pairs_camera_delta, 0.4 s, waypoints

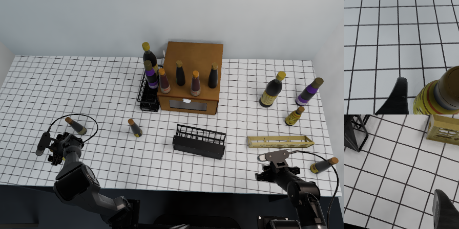R 354 193 818, -1 -8 100, 98 -18 -1, 24. L -522 159 988, -68 22 70, 16 -89 43, 69. Camera 1029, -10 -43 -90

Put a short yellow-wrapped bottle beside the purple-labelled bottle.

R: position x=+1 y=+0 z=+0 rotation rx=+0.1 ry=+0.4 rz=-0.1 | L: position x=-3 y=-4 z=-3 rotation rx=+0.5 ry=-0.3 rz=+0.6 grip=+1
